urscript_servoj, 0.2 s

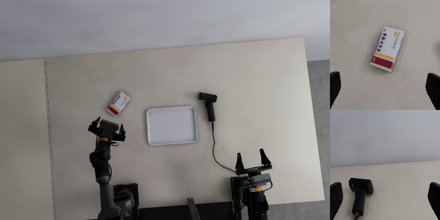R joints 4 0 -1 2 12 3, 190 -293 232, 99 9 -7, 8 -99 -12, 100. L joints 10 84 -56 -19 35 48, 369 330 205, 60 -7 -79, -38 -90 -20, 100. Camera 351 75 1519, 5 0 -100, -7 -100 0
servoj([0.0715, -0.0011, -0.0212, 0.0338, 0.2127, 0.0566]) # right
rq_move(0) # right
servoj([0.1761, 1.4613, -0.9815, -0.3262, 0.6051, 0.8395]) # left
rq_move(0) # left

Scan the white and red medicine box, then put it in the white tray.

servoj([0.1941, 1.6480, -1.1105, -0.4027, 0.6691, 0.9855]) # left
